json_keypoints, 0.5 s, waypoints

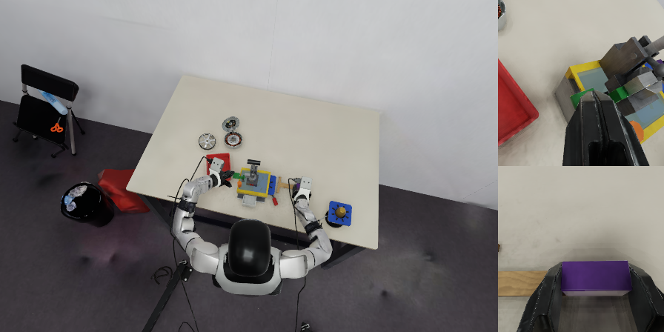R 402 -225 22, 86 -11 -49, -13 -99 -2, 50. L 387 95 146, 61 -64 -46, -52 -77 37, 0. Camera -149 8 1193, 48 1 -88, 6 -100 2
{"right": {"points": [297.8, -212.8, 81.0, 406.2, -190.9, 22.6, 396.9, -260.1, 21.3]}, "left": {"points": [313.6, 171.8, 201.5, 382.0, 87.5, 149.5, 392.4, 102.9, 142.0]}}

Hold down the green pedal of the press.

{"right": {"points": [288.3, -214.0, 116.8, 393.3, -212.3, 57.1, 389.8, -239.9, 56.8]}, "left": {"points": [314.3, 172.5, 199.8, 382.9, 87.3, 149.4, 393.6, 102.8, 141.8]}}
